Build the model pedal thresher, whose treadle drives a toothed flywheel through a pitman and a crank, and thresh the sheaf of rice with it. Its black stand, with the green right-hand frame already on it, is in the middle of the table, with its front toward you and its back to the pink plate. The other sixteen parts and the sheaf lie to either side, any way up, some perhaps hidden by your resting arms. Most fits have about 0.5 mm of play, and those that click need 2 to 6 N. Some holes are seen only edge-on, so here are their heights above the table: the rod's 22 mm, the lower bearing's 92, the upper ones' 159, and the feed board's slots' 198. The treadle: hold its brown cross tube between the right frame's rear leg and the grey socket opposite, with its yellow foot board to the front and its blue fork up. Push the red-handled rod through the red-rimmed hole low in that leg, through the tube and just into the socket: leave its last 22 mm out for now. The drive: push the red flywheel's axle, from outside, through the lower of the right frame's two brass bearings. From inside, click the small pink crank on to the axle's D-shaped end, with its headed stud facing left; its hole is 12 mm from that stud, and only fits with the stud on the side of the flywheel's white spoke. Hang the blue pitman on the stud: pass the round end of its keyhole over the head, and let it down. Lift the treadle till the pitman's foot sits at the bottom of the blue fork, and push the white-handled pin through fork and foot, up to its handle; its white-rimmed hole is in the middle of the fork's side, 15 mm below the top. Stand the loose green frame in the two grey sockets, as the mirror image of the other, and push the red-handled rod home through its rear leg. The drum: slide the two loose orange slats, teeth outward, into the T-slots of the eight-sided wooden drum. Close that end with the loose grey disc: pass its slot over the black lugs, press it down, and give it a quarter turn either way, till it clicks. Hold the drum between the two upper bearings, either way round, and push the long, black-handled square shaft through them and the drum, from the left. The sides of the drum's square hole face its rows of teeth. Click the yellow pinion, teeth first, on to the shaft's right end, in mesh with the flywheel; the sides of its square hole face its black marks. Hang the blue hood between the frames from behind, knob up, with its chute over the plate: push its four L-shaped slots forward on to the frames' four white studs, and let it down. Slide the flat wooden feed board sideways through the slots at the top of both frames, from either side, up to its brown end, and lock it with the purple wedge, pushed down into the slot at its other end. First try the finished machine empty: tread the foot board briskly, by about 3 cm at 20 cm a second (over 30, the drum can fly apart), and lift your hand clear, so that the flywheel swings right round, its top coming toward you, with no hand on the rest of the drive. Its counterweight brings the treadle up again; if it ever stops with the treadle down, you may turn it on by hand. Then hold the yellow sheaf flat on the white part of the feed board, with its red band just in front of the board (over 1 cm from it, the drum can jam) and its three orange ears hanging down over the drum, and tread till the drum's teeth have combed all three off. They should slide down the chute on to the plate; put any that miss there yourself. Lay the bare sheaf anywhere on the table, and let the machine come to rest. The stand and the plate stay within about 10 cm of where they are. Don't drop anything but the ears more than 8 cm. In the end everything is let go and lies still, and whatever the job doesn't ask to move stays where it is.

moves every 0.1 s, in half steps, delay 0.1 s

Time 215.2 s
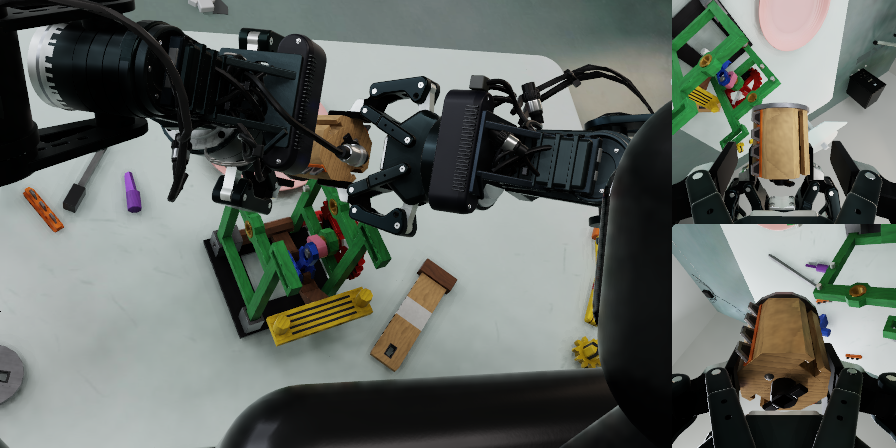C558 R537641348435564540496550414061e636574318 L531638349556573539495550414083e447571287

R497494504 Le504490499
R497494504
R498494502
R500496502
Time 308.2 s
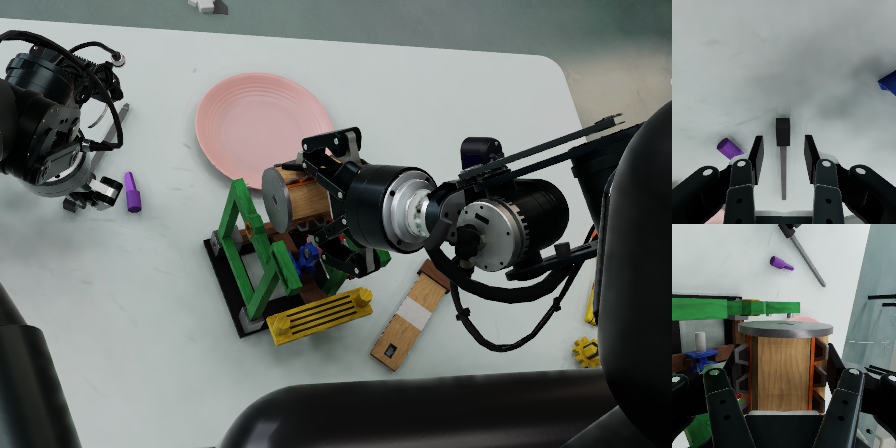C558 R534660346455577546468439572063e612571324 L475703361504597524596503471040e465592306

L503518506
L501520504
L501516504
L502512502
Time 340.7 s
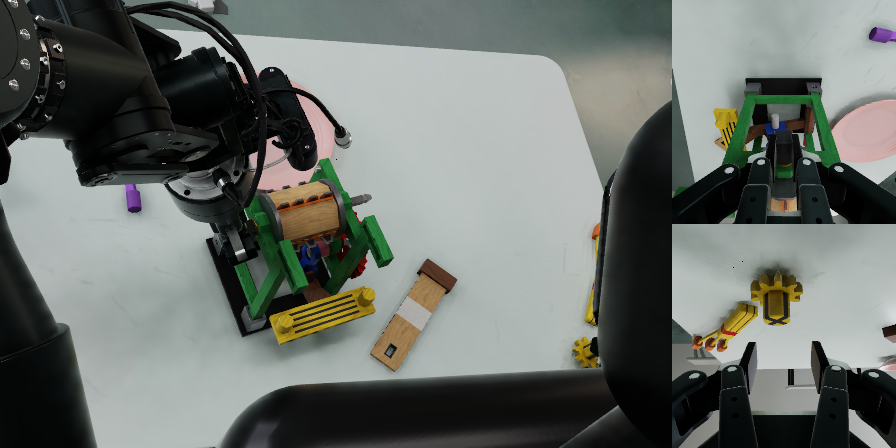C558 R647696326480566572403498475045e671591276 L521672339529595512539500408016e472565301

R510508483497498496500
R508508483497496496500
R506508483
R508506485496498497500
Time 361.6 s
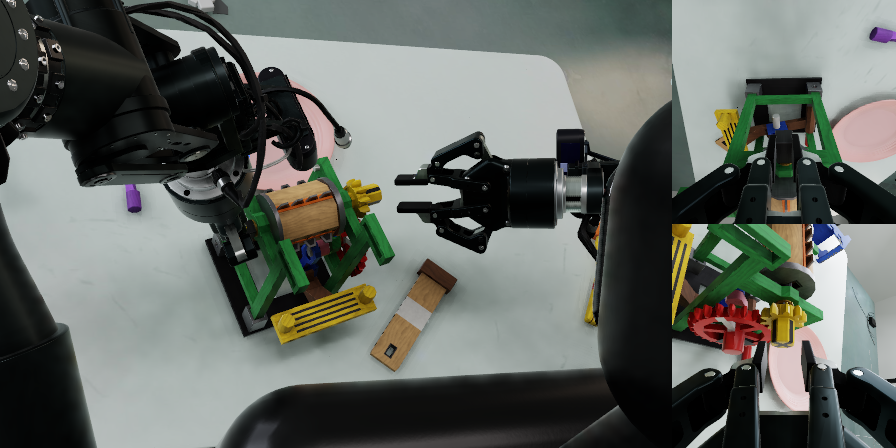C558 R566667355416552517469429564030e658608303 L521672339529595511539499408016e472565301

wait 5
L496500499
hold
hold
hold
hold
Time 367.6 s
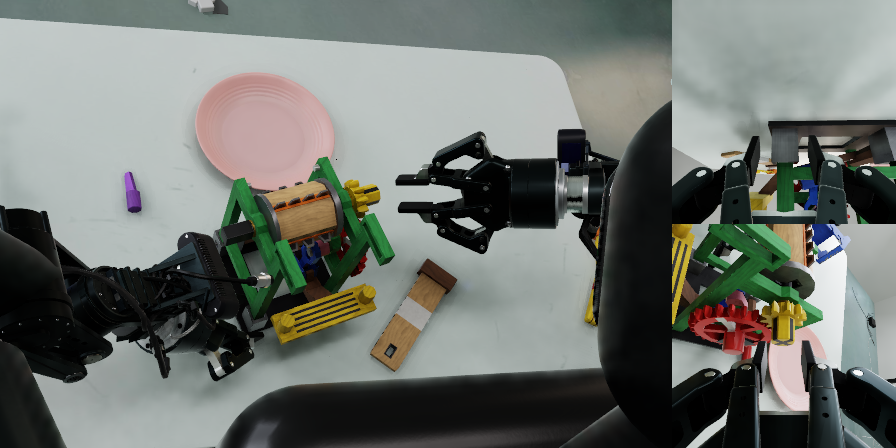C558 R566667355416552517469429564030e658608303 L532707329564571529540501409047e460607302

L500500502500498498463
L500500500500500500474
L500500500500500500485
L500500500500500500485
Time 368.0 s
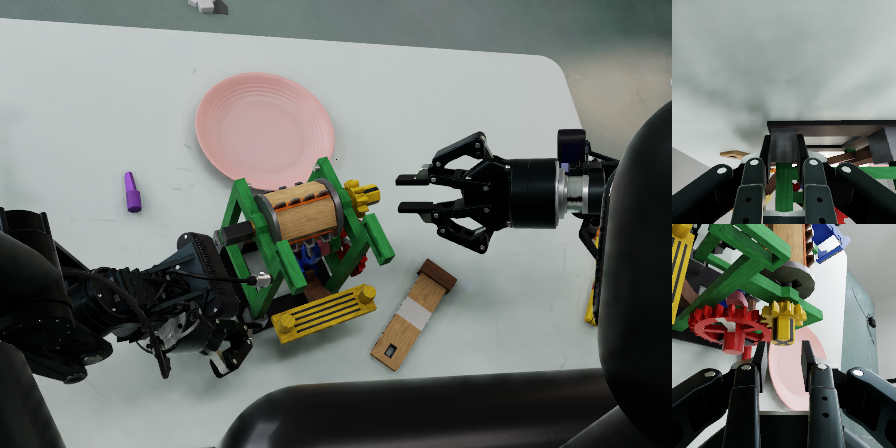C558 R566667355416552517469429564030e658608303 L532707329565570529541500409025e460607302

L500500500500500500485
L496500503500504500490
L493500507500510500490
L490500511500512500490
L490500513502510500490
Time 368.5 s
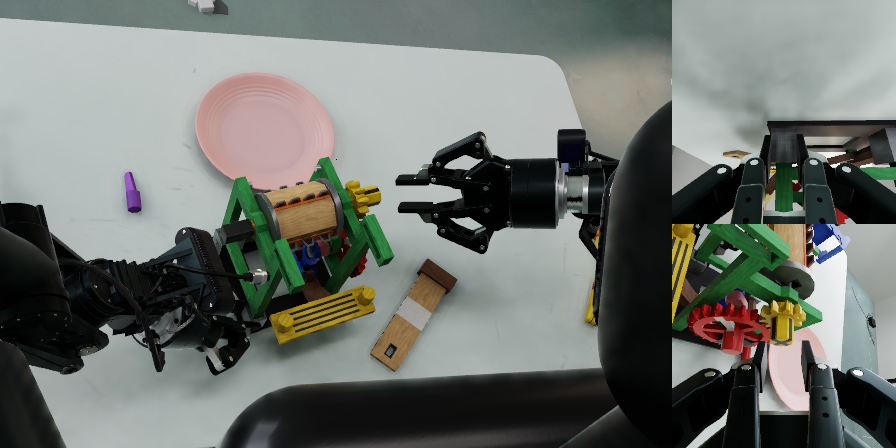C558 R566667355416552517469429564030e658608303 L531707329567570525536500407025e460607302

L490500515502510502490
L490500515502510502490
L490500515502510500490
L490500515502510500490
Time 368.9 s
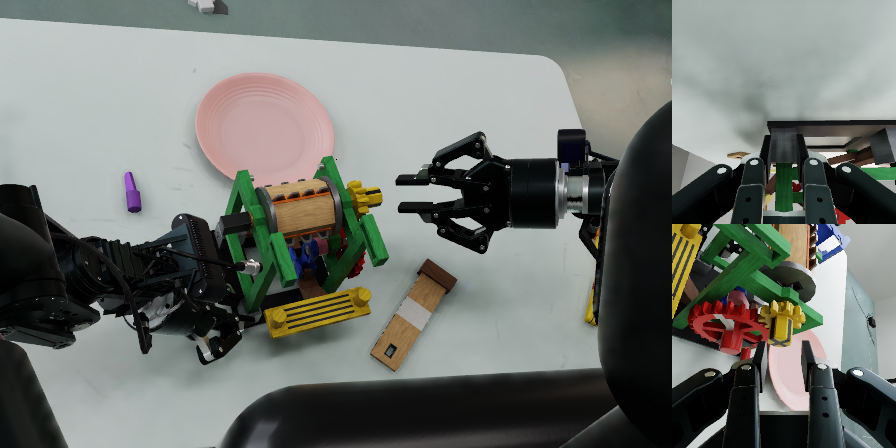C558 R566667355416552517469429564030e658608303 L530707331568570520529500404025e461606303

L490500515502510500490
L490500515502510500490
L490500517500510500490
L490500517500510502490
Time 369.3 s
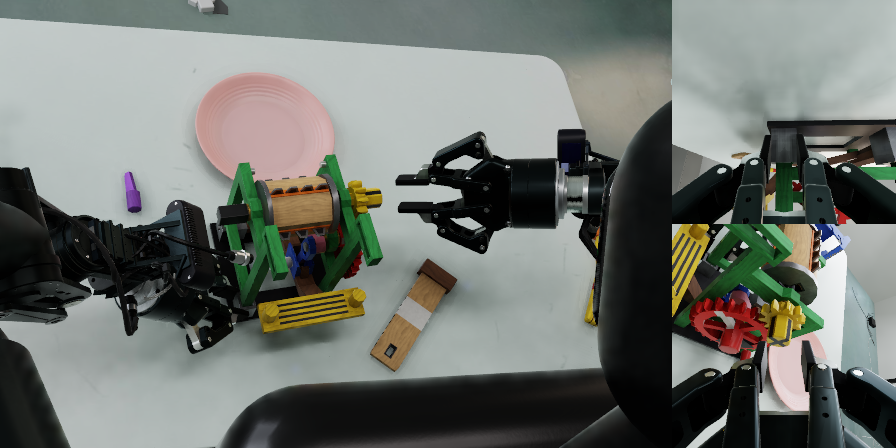C558 R566667355416552517469429564030e658608303 L528707333570570515521500402025e462607303

L492500515502508500490
L492500515502510500490
L492500517502510500490
L492500517502510500490
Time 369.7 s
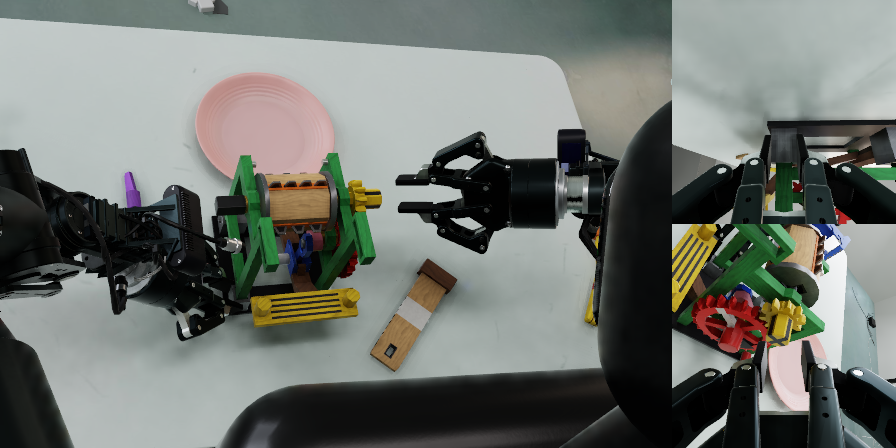C558 R566667355416552517469429564030e658608303 L527707335570571509513500401025e463608304

L494500515502510500490
L494500515502508500490
L496500512
L497500508
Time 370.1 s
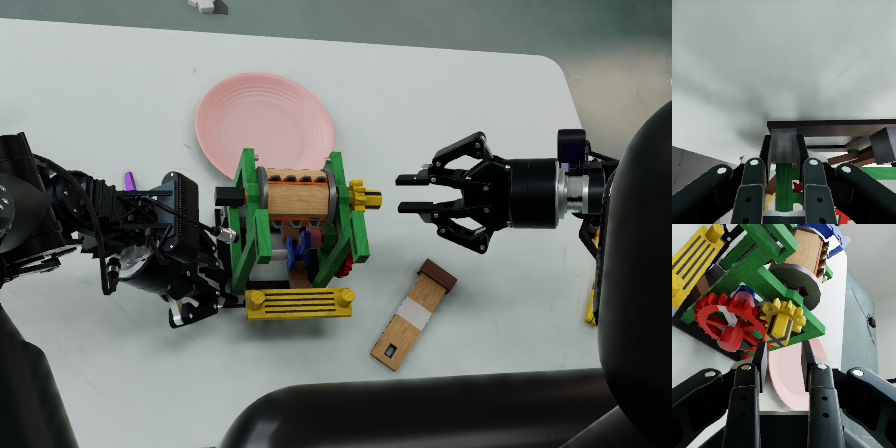C558 R566667355416552517469429564030e658608303 L526707337571571505507500400025e465609304

L499500506
L499500506
L499500506
L499500504
L499500504
L499500504
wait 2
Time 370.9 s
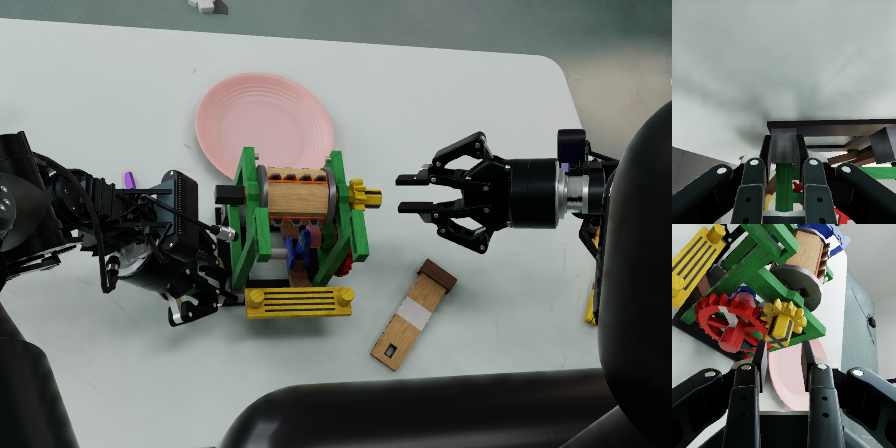C558 R566667355416552517469429564030e658608303 L526707338571570506508501400025e465609304

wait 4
L500500498
L500500498500500500518
L500500498500502500518
L501500496498502500515
L503500494
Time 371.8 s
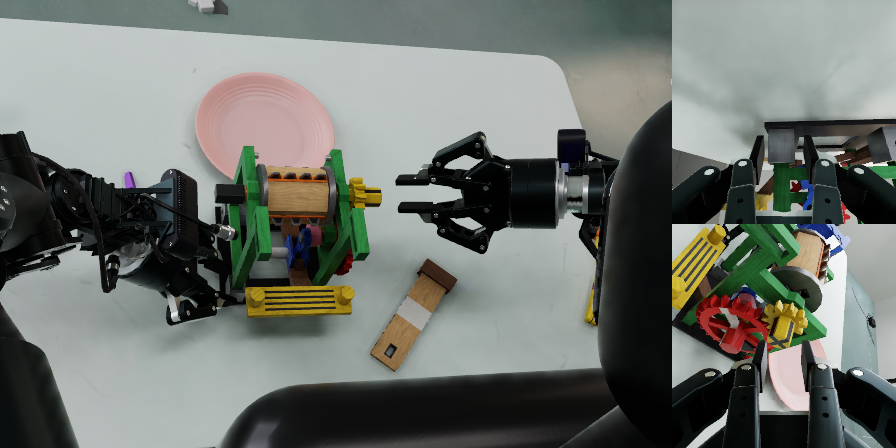C558 R566667355416552517469429564030e658608303 L525707338571571506508501400041e465609304

L503500496
L503500496
hold
L486484498
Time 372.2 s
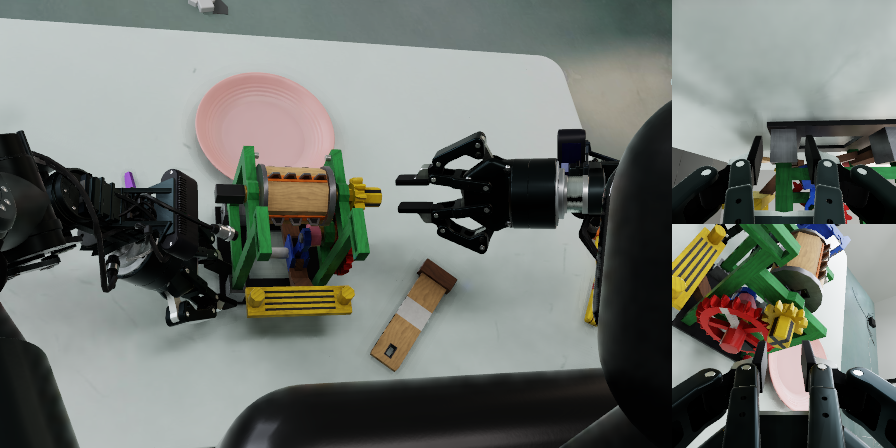C558 R566667355416552517469429564030e658608303 L526707338571570506508500400042e464608304

L470470496
L460462501
L460462499
L476476501
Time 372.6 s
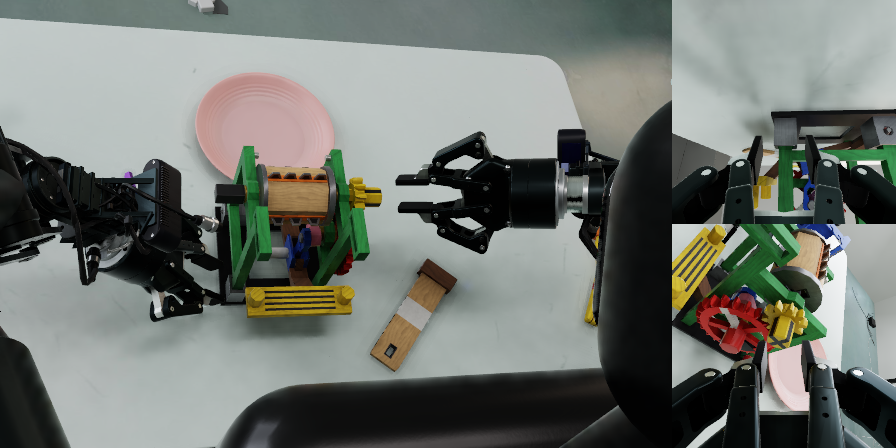C558 R566667355416552517469429564030e658608303 L519701337571570505508500400042e461604303

L490492501
hold
hold
L496500503498492500500
L491500507494486497500
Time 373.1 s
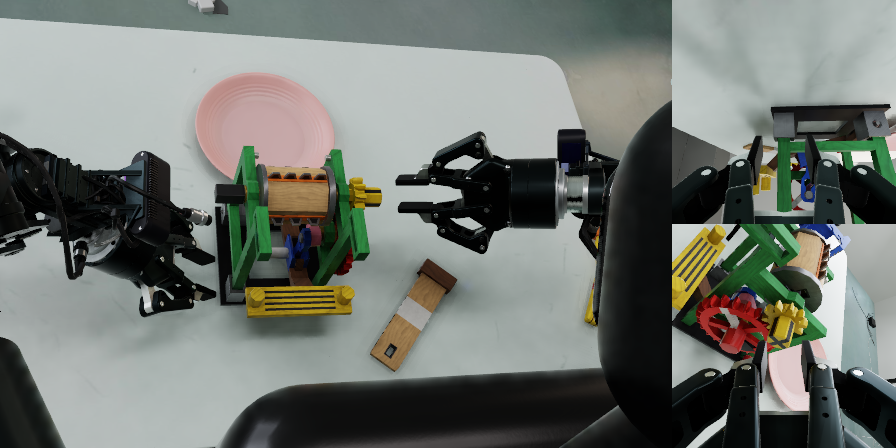C558 R566667355416552517469429564030e658608303 L518700337571570507510500400042e459602302

L485500508491476493500
L479502509489470492500
L473500504487468492500
L471496502487466490500
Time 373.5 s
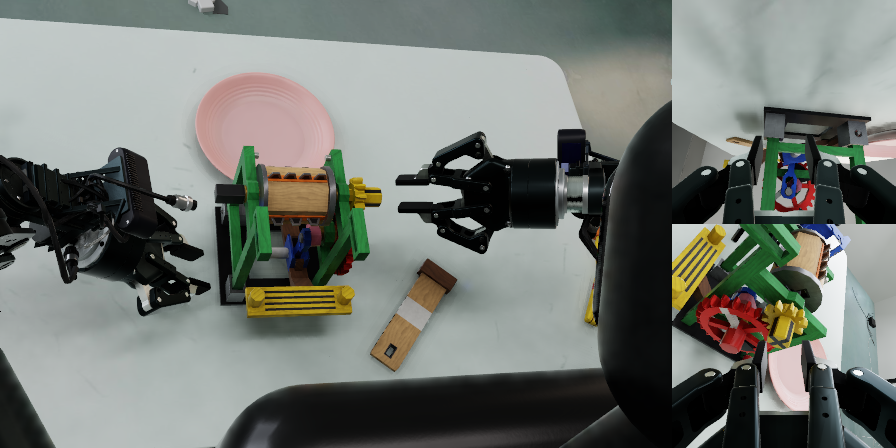C558 R566667355416552517469429564030e658608303 L515700339572567515528491404042e455603299

L466496499485466488500
L464494495484466488500
L463490493485468490500
L463488491485468490500
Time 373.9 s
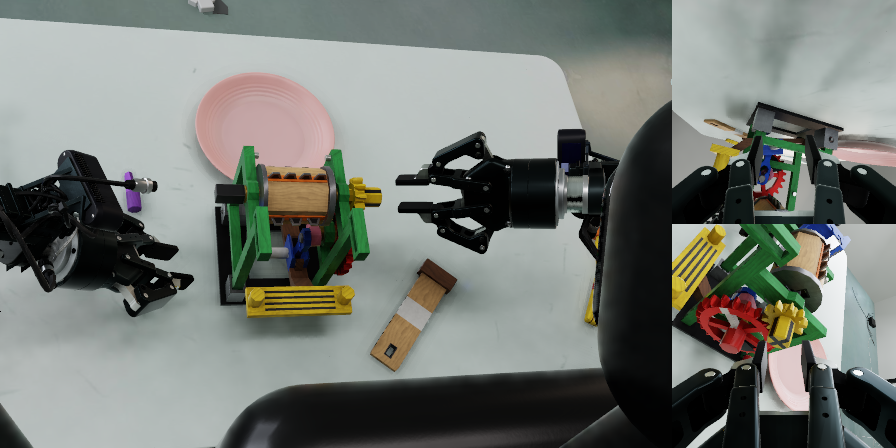C558 R566667355416552517469429564030e658608303 L508698339573563526549479415042e449603294

L459484490484466488500
L457484488484466488500
L455482488485468490500
L453478488485468490500
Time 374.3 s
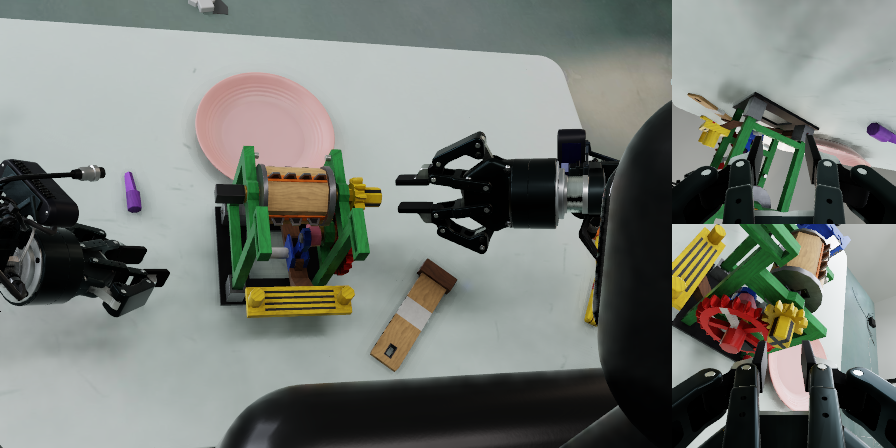C558 R566667355416552517469429564030e658608303 L500695337571561536565465432042e442600287

L451476487485466488500e465484449
L449476487484466488500e467484445
L443478488483466490500
L441476490485468490500
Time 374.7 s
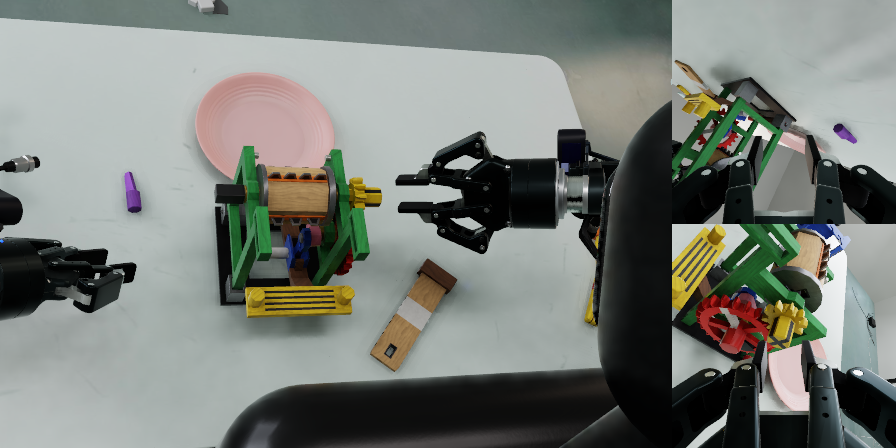C558 R566667355416552517469429564030e658608303 L490690335566560546575453454042e436596278

L439480492483468490500
L434484495483466490500
L429490503485468492500
L427496506485468492500
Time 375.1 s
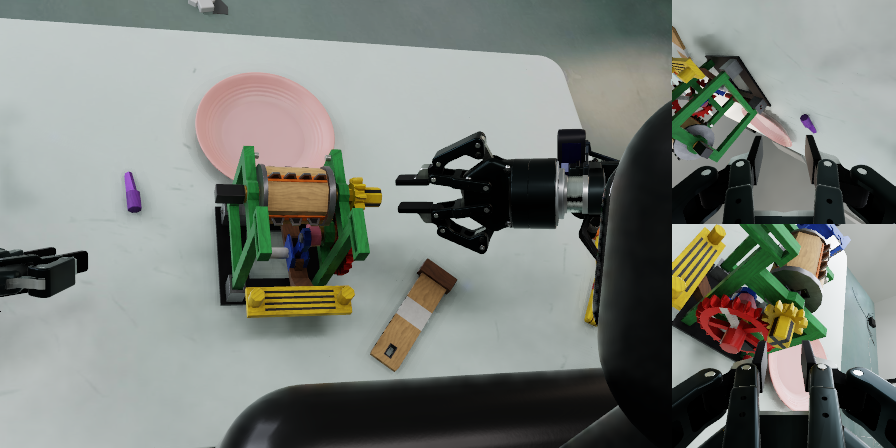C558 R566667355416552517469429564030e658608303 L477687333559561553579443478042e433593270

L451498507491480495500
L450506511493482495500e494510483
L439510520491478493500e496518485
L437514516491478495500
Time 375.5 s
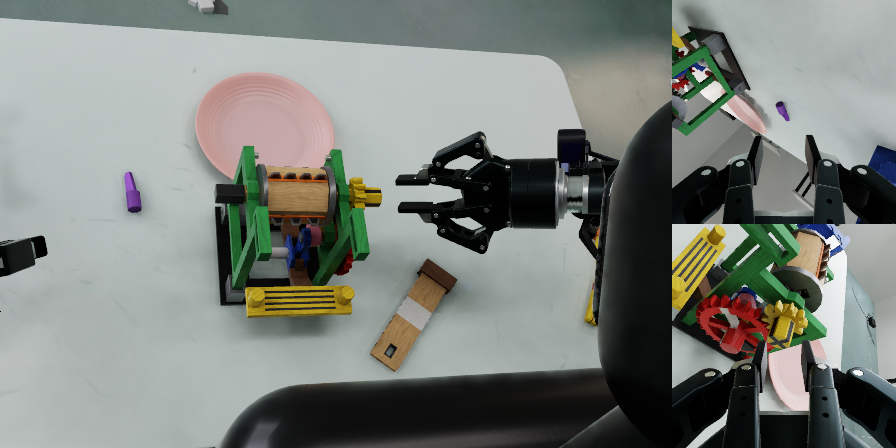C558 R566667355416552517469429564030e658608303 L466687337553562557578438495042e432593268

L441516518493478495500
L440520524493476491500
L440522524495478491500
L449522517497482494500
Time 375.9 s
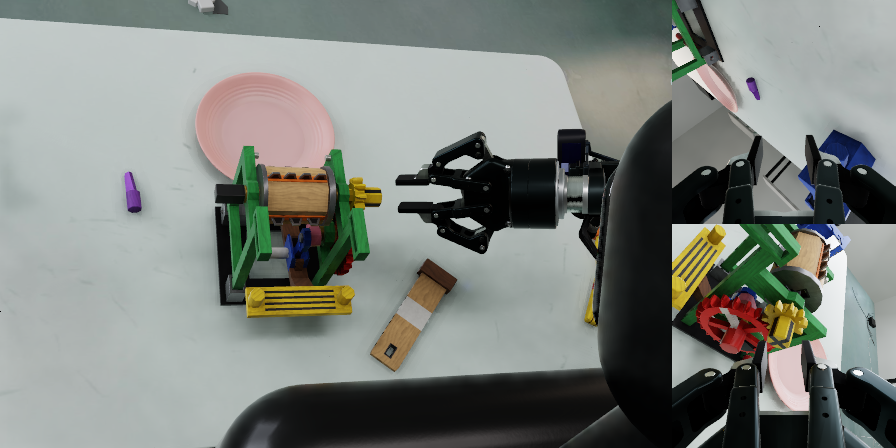C558 R566667355416552517469429564030e658608303 L454690341547562563574433511042e432598268

L460520515497484496500e501532494
L468518512497488496500e499530492
L471514508497488496500
L477512505498492498500
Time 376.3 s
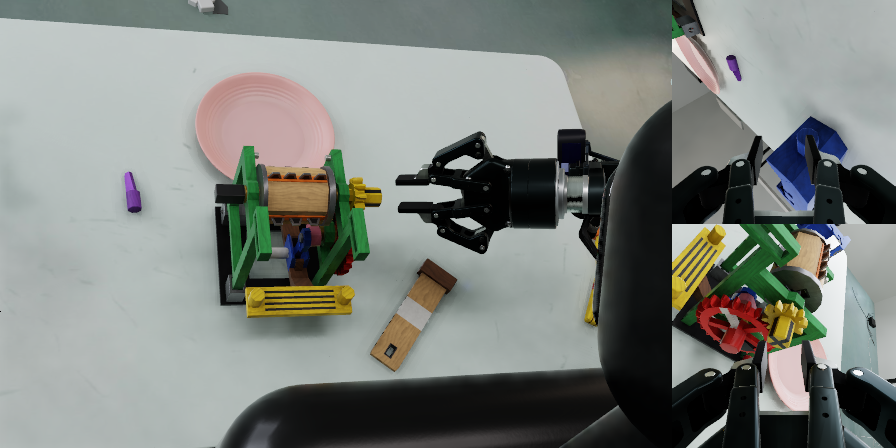C558 R566667355416552517469429564030e658608303 L446694344543562566570431519042e433603268

L485510506500494498500
L487510506499494496500
L487508504499494496500
L487506506e500518488
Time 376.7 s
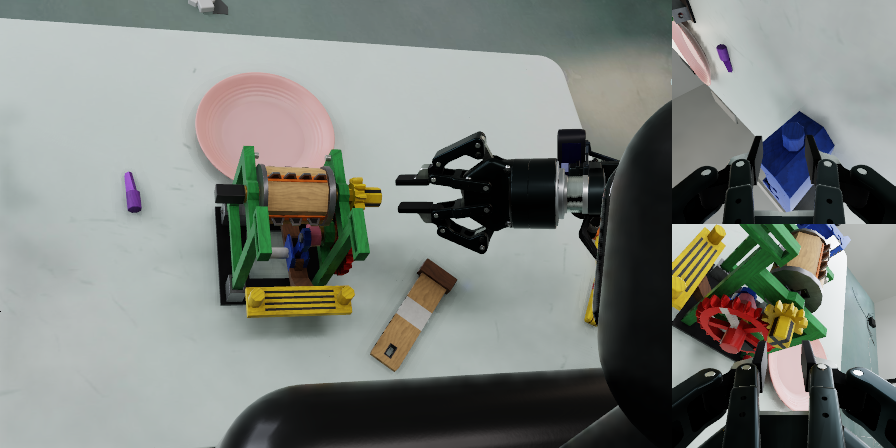C558 R566667355416552517469429564030e658608303 L443695345541561567568430523042e433605268

L487508504500494498500e498520484
L486508502500492498500
L492508497
hold
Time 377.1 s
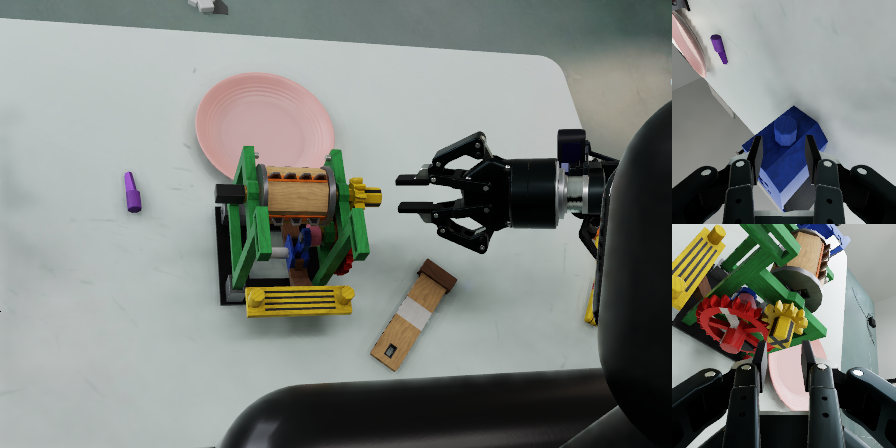C558 R566667355416552517469429564030e658608303 L442696346540561569566429524042e433608267

hold
hold
L506510513
L513518522
L514514516
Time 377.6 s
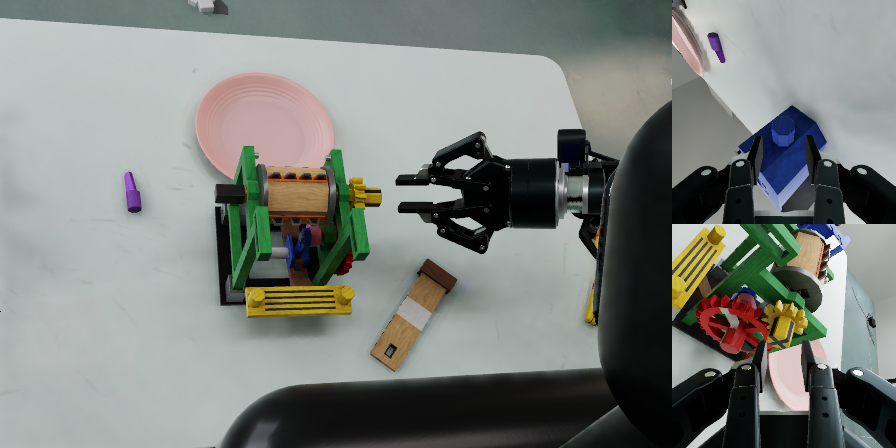C558 R566667355416552517469429564030e658608303 L443698347540561569566429525042e434610268

L508512513
L506512515
L510512515
L508510513e504520497
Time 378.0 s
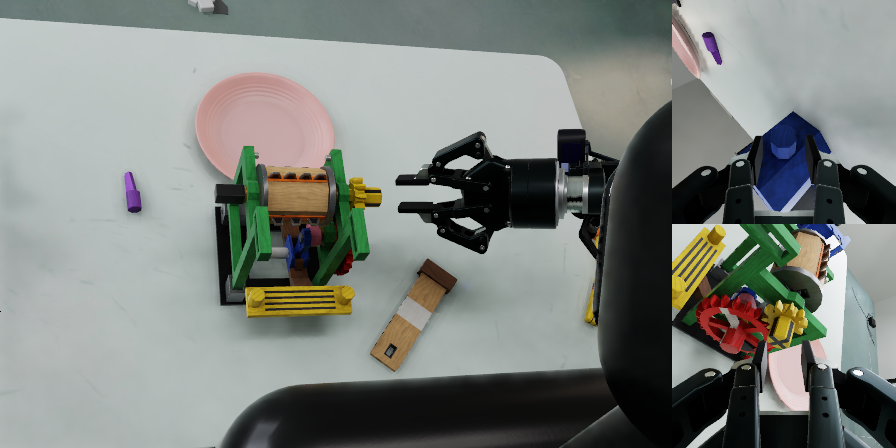C558 R566667355416552517469429564030e658608303 L444701350540561569566429525042e435613270

L503506510e503518492
L501506506
L503510506
L507510509
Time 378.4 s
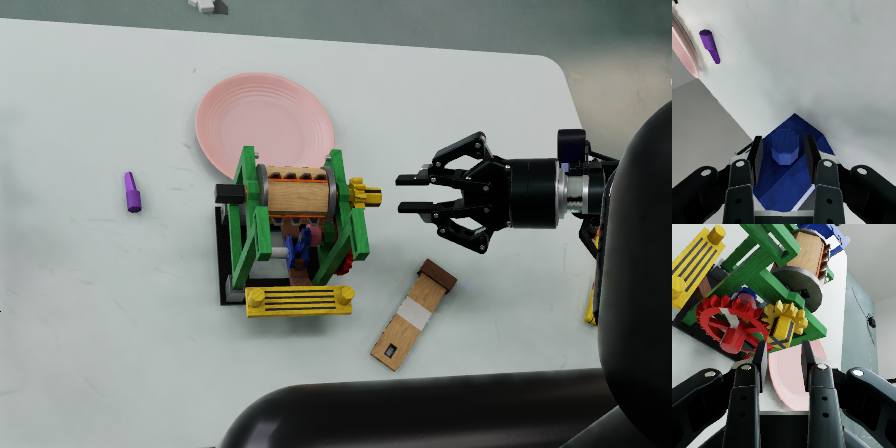C558 R566667355416552517469429564030e658608303 L445702352540561569566429524042e436616270

L505506507
L501502504500500500467
L498500502500500500467
L500498502500500500478
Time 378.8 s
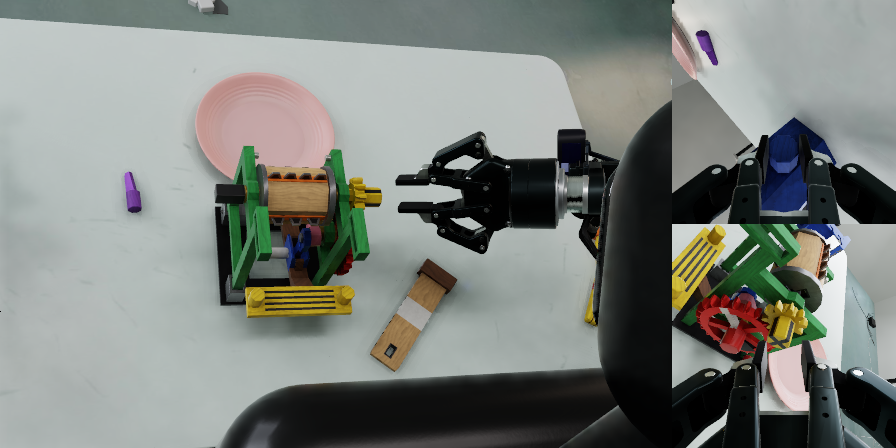C558 R566667355416552517469429564030e658608303 L446703353540561569566429525025e437617271

L500500502500500502484
L500500502500500500484
L500500500500500500484
hold
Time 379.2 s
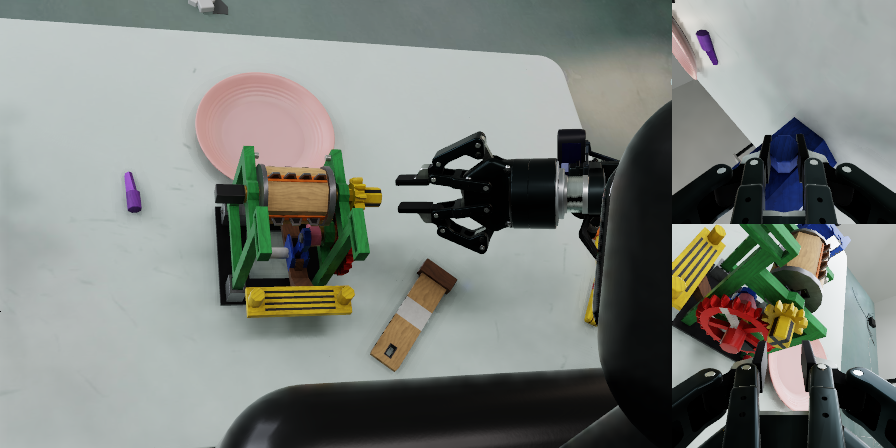C558 R566667355416552517469429564030e658608303 L446703353540561569566429525025e437617271

hold
hold
hold
L498476498
L497452496
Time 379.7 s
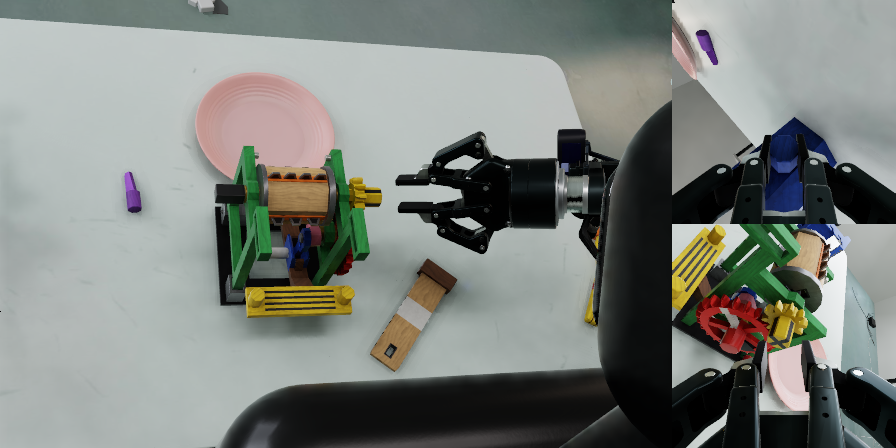C558 R566667355416552517469429564030e658608303 L446702352540562568566429525025e436614269

L496454471501492508490
L499472445502486516490
L505490448499490510490
L527488465501498506490
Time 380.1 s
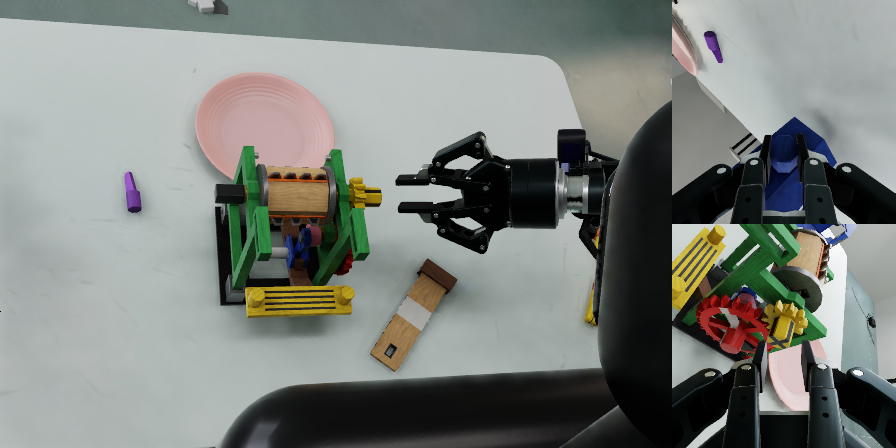C558 R566667355416552517469429564030e658608303 L446696345531564570569434529025e431605262

L550480472507502507490
L567478467507506505490
L542486475503504504490
L541486481506502503490
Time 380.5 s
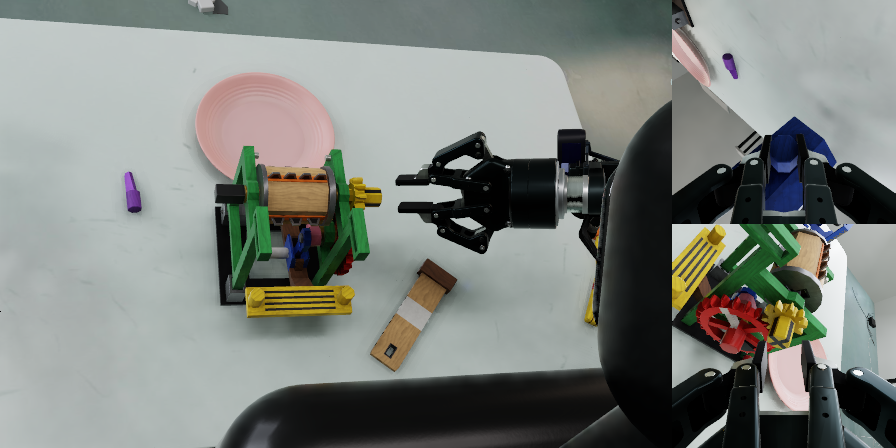C558 R566667355416552517469429564030e658608303 L456692340529562572573437525025e430601257

L553480481510504503490
L572478475510506501490
L545486484506504501490
L543488480508498501490
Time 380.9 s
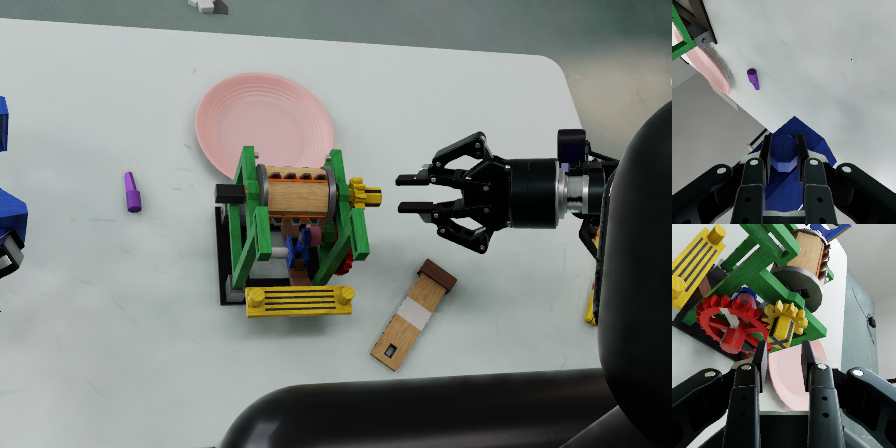C558 R566667355416552517469429564030e658608303 L467689336530558575575436519025e430600255

L550484474512492502490e500516484
L572484463510494497490
L548490476506496499490
L539502467503484496490
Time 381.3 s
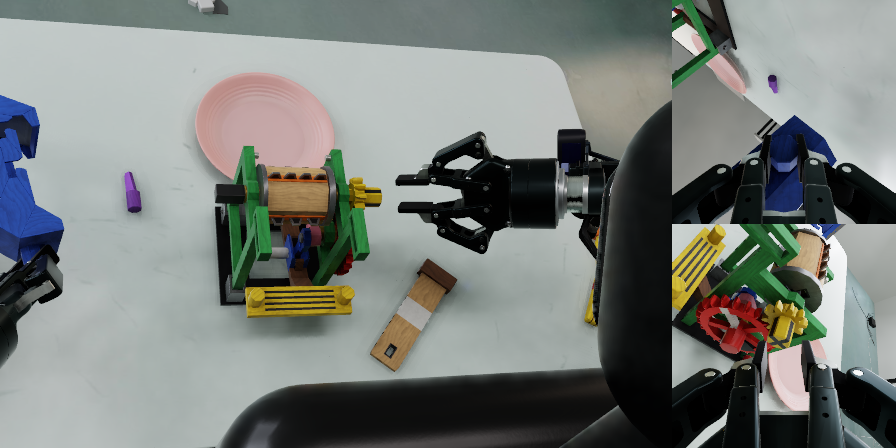C558 R566667355416552517469429564030e658608303 L476686331526553581575436518025e430605252

L538508457505468495490
L556526443498464488490e530610413
L548536442490460483490e551618392
L550540444484464482490
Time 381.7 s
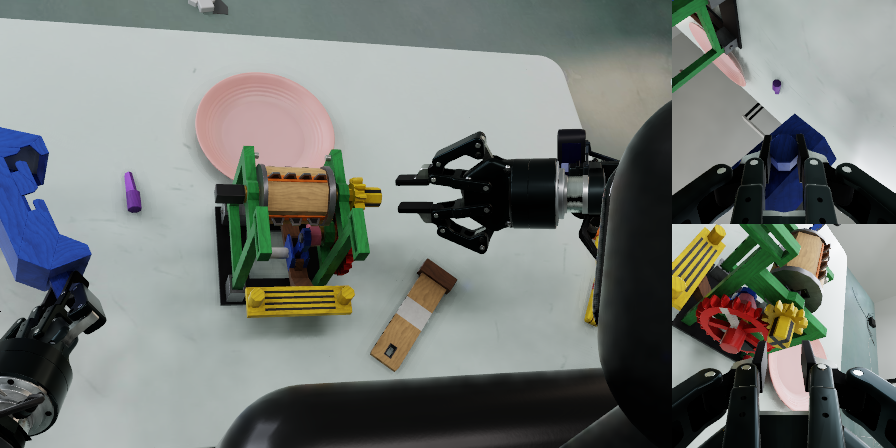C558 R566667355416552517469429564030e658608303 L483689323507551585567434534025e435619243

L563536454487472480490
L554520473492480483490e559566449
L547516480492484485490
L544510486494488487490
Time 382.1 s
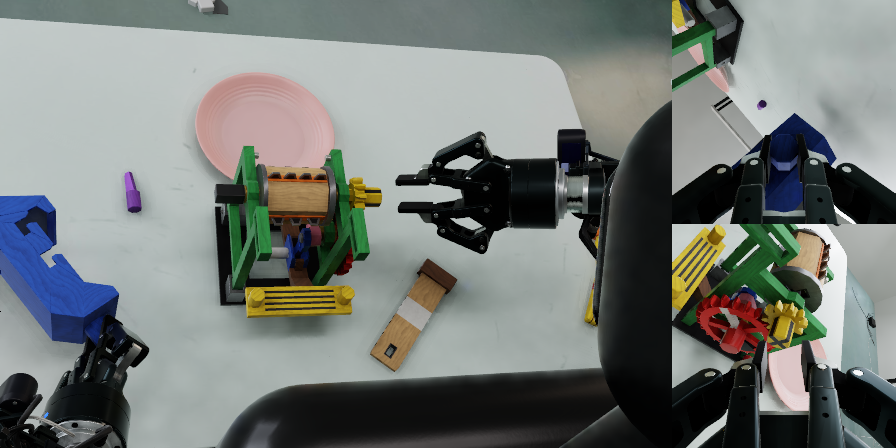C558 R566667355416552517469429564030e658608303 L493694316500558581553431550025e446634232

L544506490495492489490
L535506493497494492490e550530460
L525504495497494494490e549522452
L509512493497494496490
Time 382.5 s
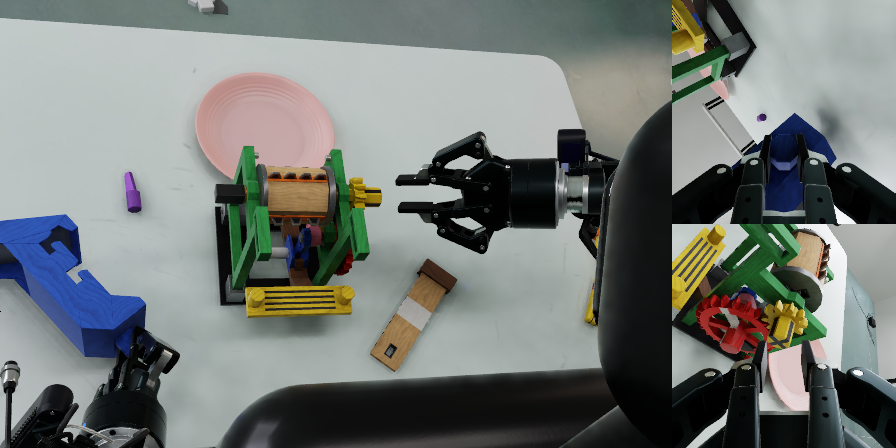C558 R566667355416552517469429564030e658608303 L500695315499560580546430554025e454640227

L506516497
L504516501e528506473
L504514501e535506466
L500516498
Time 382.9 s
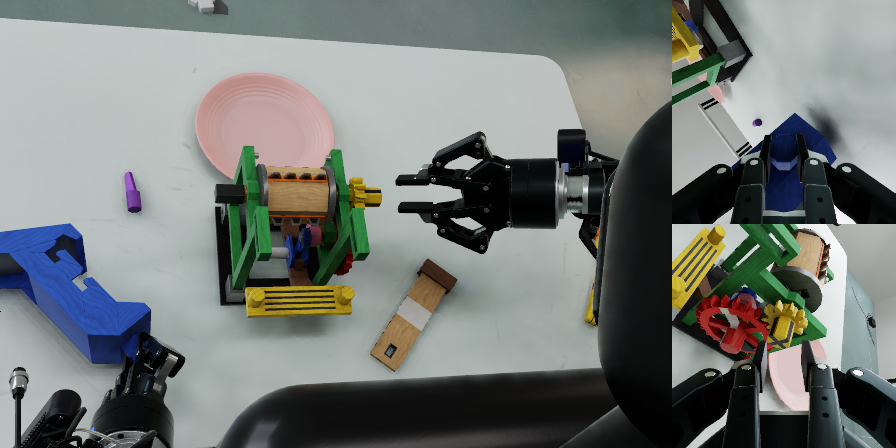C558 R566667355416552517469429564030e658608303 L501698314500561579545429554025e459641222

L503516496
L502510500e527504477
L502506498e525502477
L501504496
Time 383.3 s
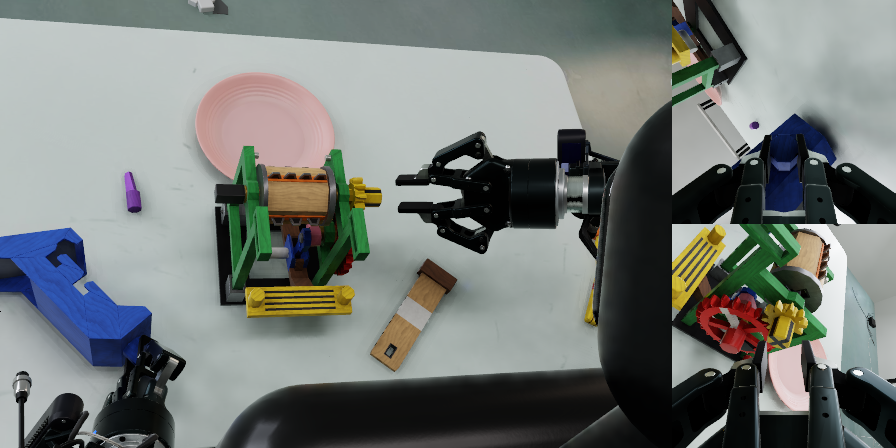C558 R566667355416552517469429564030e658608303 L502700314499560580545429554025e463642219

L500504498
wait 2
L498504498500496500490
L498506498
L500506498502496502490
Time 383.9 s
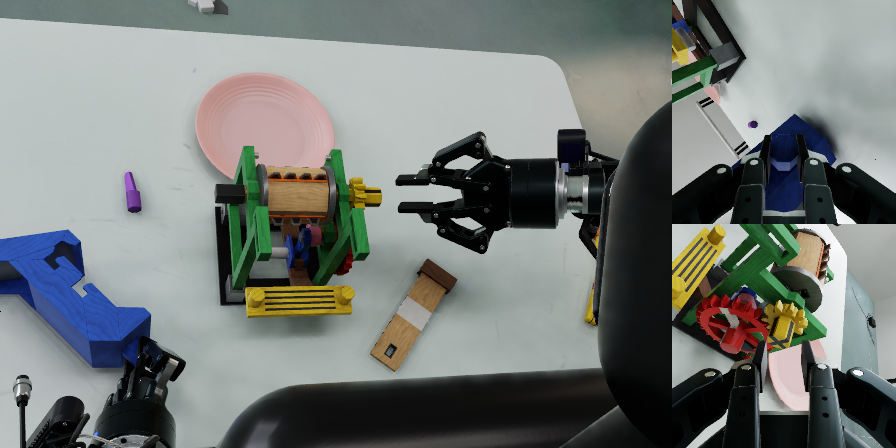C558 R566667355416552517469429564030e658608303 L502701314498560580545429555025e466643217

L500504498503494504490e551504469
L502504498504494503490e560502462
L498504498502492500490
L500506500
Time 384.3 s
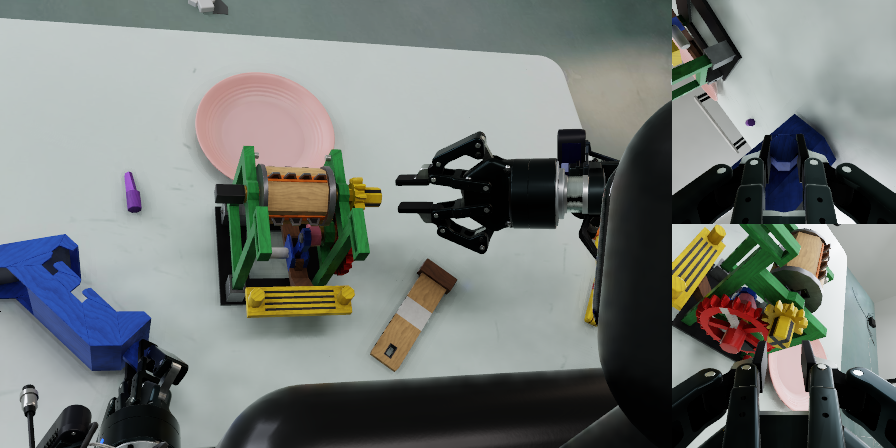C558 R566667355416552517469429564030e658608303 L502702314494559580544429555025e472643214

L500506502
L500504502e519500491
Le517498490
hold
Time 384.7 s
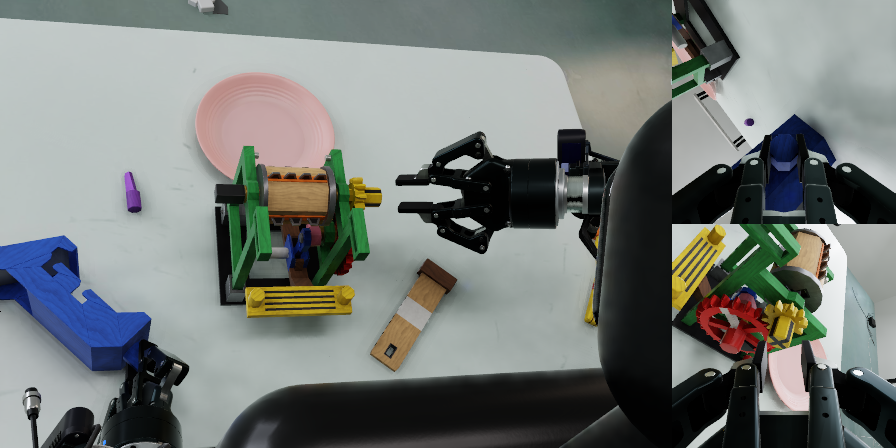C558 R566667355416552517469429564030e658608303 L502703314494559581544429555025e475643213

hold
hold
L500502498500500502518
L500502498500500502518
